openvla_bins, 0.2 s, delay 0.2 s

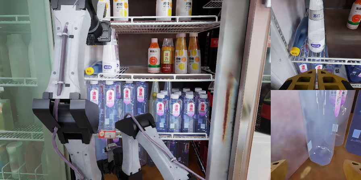R -147 356 954, -53 1 84, 84 -8 53, 71. L -119 -162 628, 4 12 99, 100 1 -4, 0. Camera 651, 0 -97 -22

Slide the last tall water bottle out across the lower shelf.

128 128 128 129 128 129 191 128 128 128 128 128 128 0
